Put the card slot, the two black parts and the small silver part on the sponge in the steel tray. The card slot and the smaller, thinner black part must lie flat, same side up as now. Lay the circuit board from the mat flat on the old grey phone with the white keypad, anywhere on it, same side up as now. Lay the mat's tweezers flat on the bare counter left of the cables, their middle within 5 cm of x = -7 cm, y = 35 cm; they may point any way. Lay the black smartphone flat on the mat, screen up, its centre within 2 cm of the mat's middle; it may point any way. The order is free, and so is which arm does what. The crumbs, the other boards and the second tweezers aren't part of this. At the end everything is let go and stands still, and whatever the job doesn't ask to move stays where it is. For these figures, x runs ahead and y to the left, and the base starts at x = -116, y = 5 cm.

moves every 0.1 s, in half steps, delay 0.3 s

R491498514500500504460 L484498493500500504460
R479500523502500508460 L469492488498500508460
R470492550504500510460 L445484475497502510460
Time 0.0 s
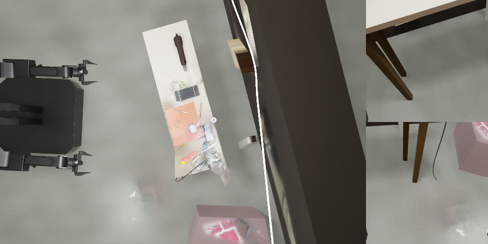C591 R375972186582555486494483402100e257946188 L385968325585552505498513401099e266946336

R459492568507500514468 L428484462497502514468
R446494591511498517484 L409478446493502516484
R443488593513498519495 L401472439491504518500
R445482595515500517500 L399470441491502518500
R448482591513500517500 L403468445491500516500
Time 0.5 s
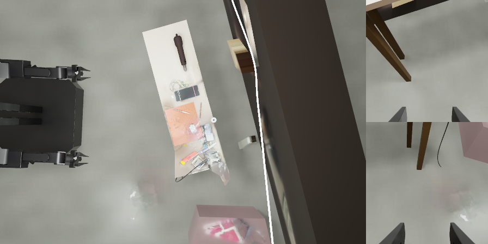C591 R368971197574566487495485401031e255947193 L370968321576565505497511401030e257947334

R452486581513500515500 L415470448491502512500
R455486570513502511500 L426474454491502512500
R461492556511502511500e487502517 L440480467493500510500
R466496550508500510500e492500504 L452480468492500506500
R476496533504498506500 L463486476494500506500
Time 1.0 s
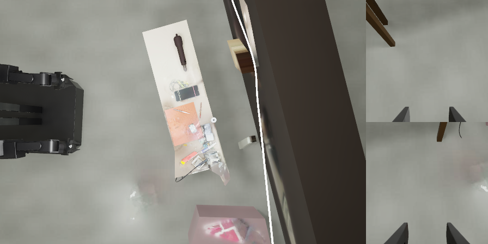C591 R356968216562578493496495400031e252949204 L345965309562579500495504400031e243947329

R477500521504500506500 L473488483
R483504515 L487490489
R489504513e494500494 L494494492
R490504506e496500492 L498494494e504500504
R492504502 L498494494e504500504
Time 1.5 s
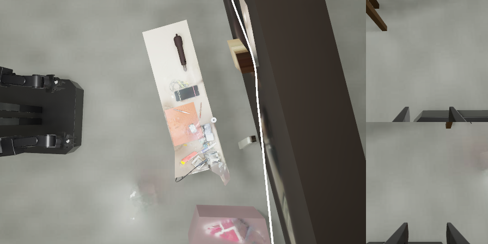C591 R352966223558581496495499400031e251949207 L337963305558581498495501400031e237946326

R492504496 L500494496
R492504496 L500494500
R492504496
R494504496
R496504496
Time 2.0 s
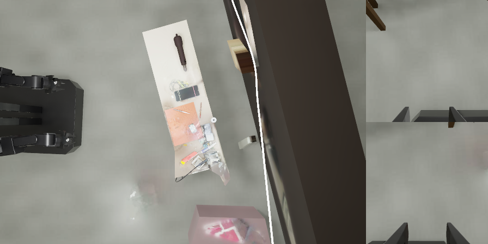C591 R352966225558581497495500400031e251949207 L337963304558581497495500400031e236946326

hold
hold
hold
hold
hold
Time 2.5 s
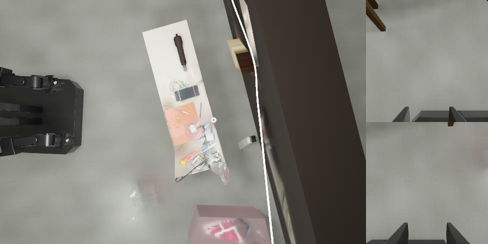C591 R351967224557582497495499400031e251949207 L337962304558581497495500400031e237946326

B505500500
B510500500
B515500500
B519499500
B520499500
B521499500
B521499500
B521499500
B521499500
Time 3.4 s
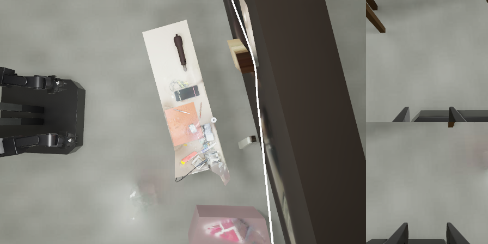C591 R356967224557582497495500400031e255949207 L342963304558581497495500400031e241946325

B520499500
B520499500
B520499500
B520499500
B520499500
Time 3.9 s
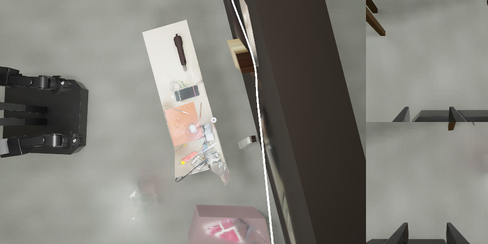C591 R362967224557582497495500400031e262949206 L348963304558581497495500400031e247946325

B520499500
B520498500
B521498500
B521498500
B521499500
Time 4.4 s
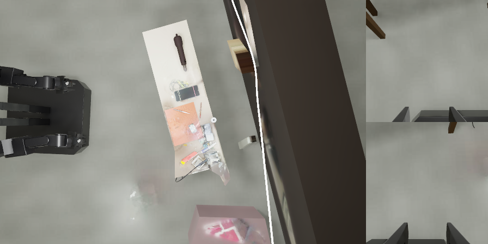C591 R368967224557582497495500400031e268949206 L354963303558581497495500400031e254946325

B521499500
B520499500
B520499500
B520499500
B520499500
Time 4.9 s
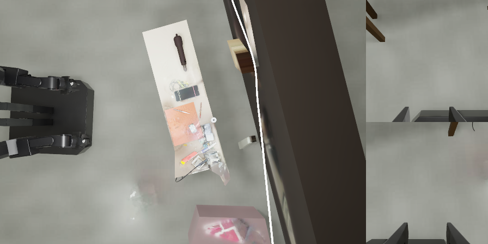C591 R375967223557582497495500400031e274949205 L361963303558581497495500400031e260946324

B521499500
B521498500
B521498500
B521498500
B520499500
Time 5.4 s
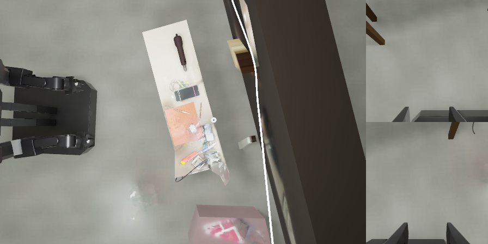C591 R381967223557582497495500400031e281949205 L367963302558581497495500400031e266946324

B520499500
B520499500
B520499500
B521499500
B521499500
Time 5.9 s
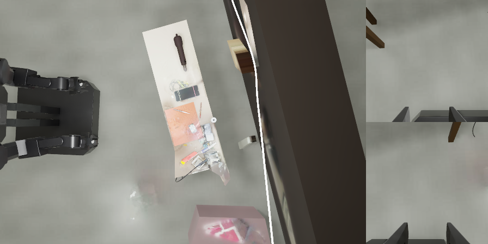C591 R387967222557582497495499400031e287949204 L373963302558581497495500400031e273946324

B521498500
B521498500
B520498500
B520499500
B520499500
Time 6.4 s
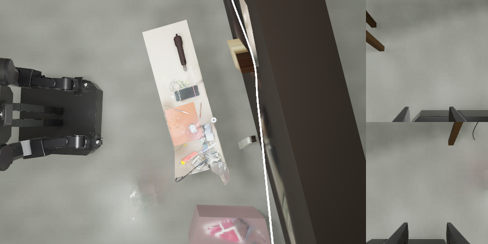C591 R394967222557582497495499400031e293949204 L380963301558581497495500400031e279946323

B520499500
B520499500
B521499500
B521499500
B521499500
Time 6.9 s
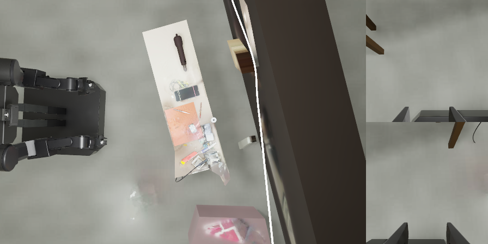C591 R400967221557582497495499400031e300949204 L386963301558581497495500400031e285946323

B521498500
B520498500
B520498500
B520499500
B520499500
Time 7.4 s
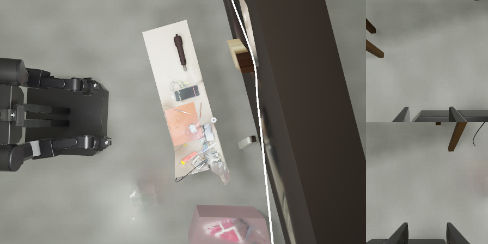C591 R407967221557582497495500400031e306949203 L392963301558581497495500400031e292946322

B520499500
B521499500
B521499500
B521499500
B521499500
